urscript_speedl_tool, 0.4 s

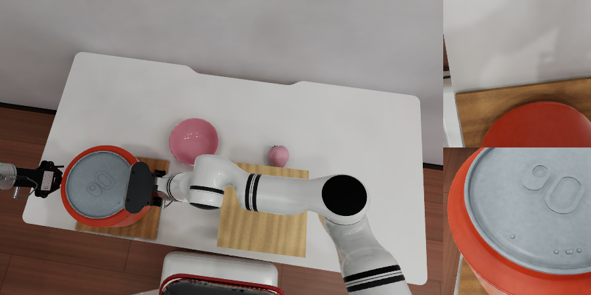R -183 790 126, -48 86 13, 10 -10 99, 0. L -407 782 144, 44 90 9, 13 -16 98, 0. Camera 829, 0 96 29, 100 0 0

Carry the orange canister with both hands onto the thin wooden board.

speedl(in_tool([-0.059, 0.010, 0.003, -0.02, -0.17, 0.00]), a=5) # right
rq_move(255) # right
speedl(in_tool([0.048, -0.011, -0.008, 0.01, 0.13, -0.03]), a=5) # left
rq_move(255) # left
